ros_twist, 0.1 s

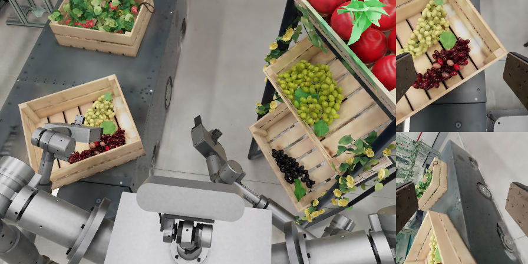R 463 29 277, 90 25 -37, -15 -60 -78, 78. L 372 429 320, 57 -3 -82, -2 -100 3, 78. Camera -155 -25 1313, 49 6 -87, 13 -99 0

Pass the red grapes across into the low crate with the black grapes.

right_twist: {linear: {x: -0.010, y: 0.038, z: -0.003}, angular: {x: -0.03, y: -0.12, z: 0.09}}
right_gripper: {position: 0.078}
left_twist: {linear: {x: 0.000, y: 0.000, z: 0.000}, angular: {x: 0.00, y: 0.00, z: 0.00}}
left_gripper: {position: 0.078}
